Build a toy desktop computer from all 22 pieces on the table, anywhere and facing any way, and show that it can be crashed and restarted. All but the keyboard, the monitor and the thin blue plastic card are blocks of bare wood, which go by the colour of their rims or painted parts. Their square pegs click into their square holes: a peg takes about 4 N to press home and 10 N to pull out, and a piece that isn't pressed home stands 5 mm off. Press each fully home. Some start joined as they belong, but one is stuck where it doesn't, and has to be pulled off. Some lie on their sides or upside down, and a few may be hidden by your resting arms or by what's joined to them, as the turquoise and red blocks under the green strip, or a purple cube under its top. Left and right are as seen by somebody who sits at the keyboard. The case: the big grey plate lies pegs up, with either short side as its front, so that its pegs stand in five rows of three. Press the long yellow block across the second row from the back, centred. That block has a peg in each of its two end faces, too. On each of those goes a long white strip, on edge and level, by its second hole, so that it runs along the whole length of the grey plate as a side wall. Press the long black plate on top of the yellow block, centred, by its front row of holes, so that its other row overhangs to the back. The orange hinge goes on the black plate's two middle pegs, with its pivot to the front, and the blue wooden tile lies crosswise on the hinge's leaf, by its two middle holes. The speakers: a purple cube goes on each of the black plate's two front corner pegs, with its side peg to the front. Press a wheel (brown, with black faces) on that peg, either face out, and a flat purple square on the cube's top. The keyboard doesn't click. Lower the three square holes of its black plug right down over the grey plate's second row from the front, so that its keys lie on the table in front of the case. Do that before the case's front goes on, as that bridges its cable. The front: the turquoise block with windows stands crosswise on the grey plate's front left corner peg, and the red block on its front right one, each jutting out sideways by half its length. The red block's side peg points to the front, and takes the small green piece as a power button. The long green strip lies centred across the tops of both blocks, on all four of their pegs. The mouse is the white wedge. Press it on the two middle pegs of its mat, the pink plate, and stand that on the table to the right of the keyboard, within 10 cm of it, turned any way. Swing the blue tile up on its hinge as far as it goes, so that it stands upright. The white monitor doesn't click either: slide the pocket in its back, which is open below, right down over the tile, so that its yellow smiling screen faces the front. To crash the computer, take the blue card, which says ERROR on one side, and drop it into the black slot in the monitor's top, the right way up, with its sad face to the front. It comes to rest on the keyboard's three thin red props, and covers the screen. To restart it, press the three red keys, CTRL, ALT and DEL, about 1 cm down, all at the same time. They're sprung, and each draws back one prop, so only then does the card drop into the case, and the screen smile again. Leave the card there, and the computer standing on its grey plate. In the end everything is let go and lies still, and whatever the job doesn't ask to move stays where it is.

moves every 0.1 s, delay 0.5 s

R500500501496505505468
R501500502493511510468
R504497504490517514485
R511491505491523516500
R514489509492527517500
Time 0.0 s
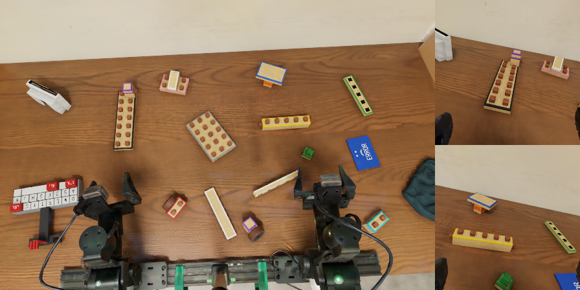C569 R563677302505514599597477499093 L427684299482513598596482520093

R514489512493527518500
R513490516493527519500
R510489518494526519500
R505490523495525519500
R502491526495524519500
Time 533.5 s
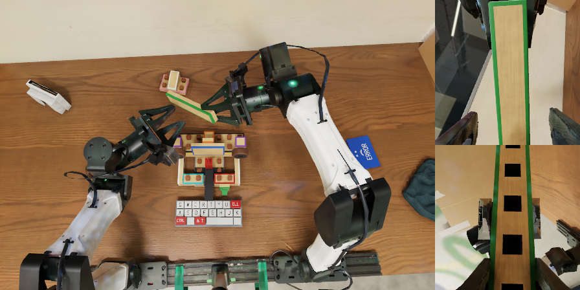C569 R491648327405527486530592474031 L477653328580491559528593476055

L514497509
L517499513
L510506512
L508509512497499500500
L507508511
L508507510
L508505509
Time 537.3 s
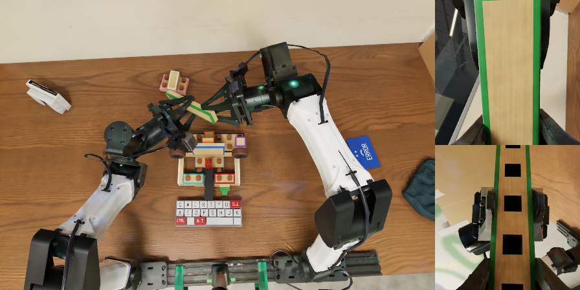C569 R492648327405527486530592474031 L487652335580491559529592475032

hold
hold
hold
R500500500500500500518
R500500500500500500518
R500500500500500500516
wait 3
R507499500 L490502493
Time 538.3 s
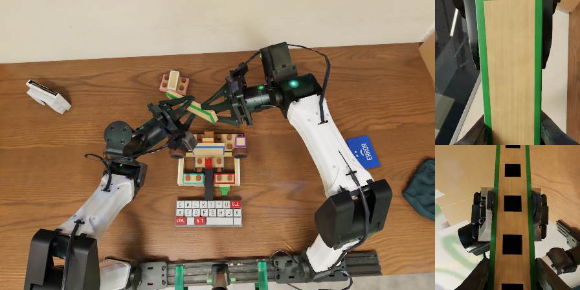C569 R492648327405527486530592475040 L487652336580491559529593475031

R514497501 L479504486498500500490
R519496503501501498500 L479504484493499504490
R522498508503501497500 L483499486489499506490
R523502509505502493500 L490495486489499508490
R522505509508502489500 L492488489492499509490
R523508505509503485500 L493478489495498510490
R527510503508503483500 L495475489496497510490
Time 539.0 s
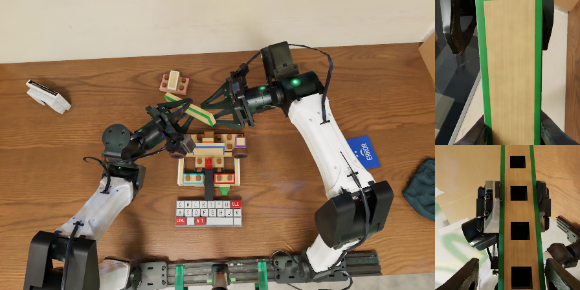C569 R493646325405528485531591473048 L485653334580493560528592473031

R533514498507504482511 L498478486494496511490
R536514496508504482511 L500482483492496512490
R540516490508504481505 L505487479491496513490
R543514483508503481500 L506490478491496513490
R544518479507503482500 L507497477489495513490
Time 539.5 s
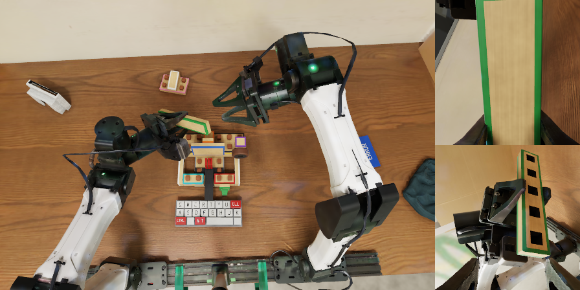C569 R500642324408538488540589478048 L482658328578520560518583448031

R544525479506503482500 L507503477488495513490
R532523485503502486500 L504498486494495508490
R530525486502501487500 L504504488494494507490
R530528484501501488500 L505514484489494508490
R528525486500502489500 L505513485490495507490
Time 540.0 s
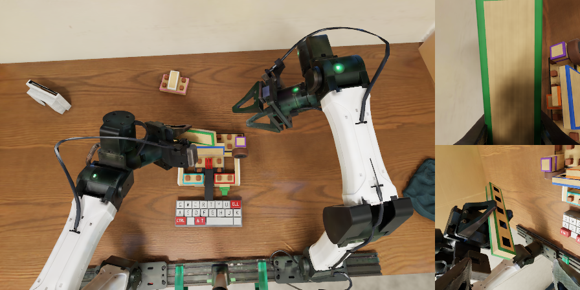C569 R513645321417556497556582484059 L484660318570548553506570429031

R526524487502502489500 L505516489490494506490
R525526487502502489500 L505523489488494507490
R525527486501502490500 L506526488487494507490
R525529487500503490500 L505532490486494508490
R524531488501503489500 L504537490485494508490
